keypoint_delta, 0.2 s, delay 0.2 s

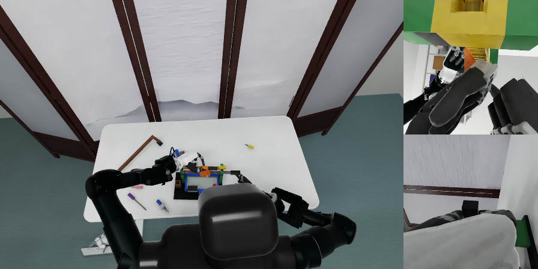R 163 1072 514, -46 -15 87, -6 99 14, 22, tips -18 141 185, -14 179 189, -25 143 149, -46 148 144, -68 151 138. L 2 1020 518, 84 49 -22, 19 11 98, 16, tips 45 122 189, 45 179 194, 49 130 148, 69 134 140, 89 138 129. Camera 1182, -1 82 57, 100 1 0

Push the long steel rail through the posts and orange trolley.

R489500498496522501498479495t500500500i500500500 L503500499497498483503502514t500500500i500500500m500500500
